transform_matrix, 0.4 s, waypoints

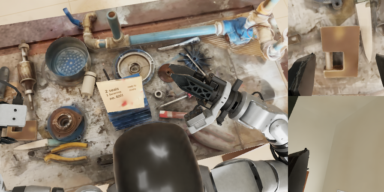R 215 -72 273, 57 79 23, -56 17 81, 79. L 239 317 60, -6 -26 -96, -98 20 1, 64. Camera 8 33 768, 33 -7 -94, -21 -98 0
right matrix: -0.594 -0.563 0.575 0.215 0.594 0.175 0.785 -0.072 -0.542 0.808 0.231 0.273; gripper: 0.079
left matrix: -0.185 -0.981 -0.065 0.239 -0.945 0.195 -0.262 0.317 0.270 0.013 -0.963 0.060; gripper: 0.064

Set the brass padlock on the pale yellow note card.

right matrix: -0.594 -0.563 0.575 0.215 0.594 0.174 0.785 -0.072 -0.542 0.808 0.231 0.273; gripper: 0.080
left matrix: -0.174 -0.983 -0.058 0.243 -0.952 0.183 -0.245 0.309 0.251 0.013 -0.968 0.029
